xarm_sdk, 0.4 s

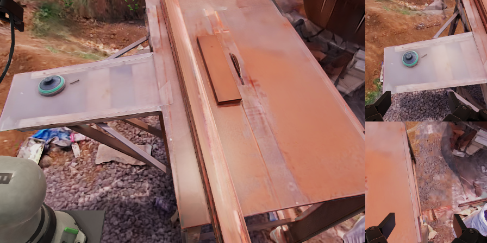R 348 -541 385, 46 0 -89, -3 -100 -2, 88. L 360 531 385, 46 4 -89, 4 -100 -2, 88. Camera -132 129 726, 58 1 -82, 1 -100 0
right.set_servo_cartesian([347.7, -541.0, 384.6, -178.7, -27.5, -2.5])
right.set_gripper_position(850)
left.set_servo_cartesian([359.7, 531.1, 385.5, -178.5, -27.2, 1.4])
left.set_gripper_position(850)

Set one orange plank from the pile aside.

left.set_servo_cartesian([400.8, 503.2, 387.1, -175.9, -25.5, 4.5])
